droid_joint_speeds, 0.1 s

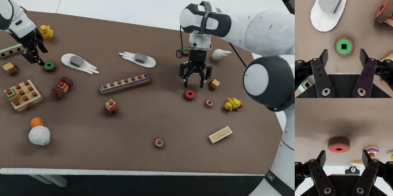R joints 5 40 2 -81 3 77 5, 506 -321 42, -70 -3 -71, 4 -100 0, 74. L joints -10 10 2 -122 -20 133 95, 572 328 66, 3 -25 -97, -100 -8 -1, 67. Camera 8 11 714, 52 -15 -84, -2 -99 16

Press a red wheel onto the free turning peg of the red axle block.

[0.00, 0.00, 0.00, -0.03, 0.00, 0.02, 0.00, 0.16, 0.00, 0.00, 0.00, 0.00, 0.00, 0.00, 0.00, 0.23]
